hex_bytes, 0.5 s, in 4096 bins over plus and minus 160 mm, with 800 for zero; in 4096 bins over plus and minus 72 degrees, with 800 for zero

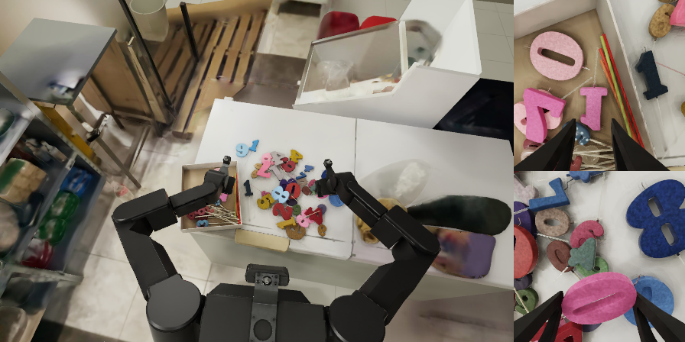R 290 1083 479, -16 97 19, 97 13 20, 68. L -121 1061 486, 7 96 27, 96 0 -26, 36. Camera 1140, 1 89 47, 100 -1 0

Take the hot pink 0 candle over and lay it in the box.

7ED8148117FE8048016178018057F77FE7FC800A5E
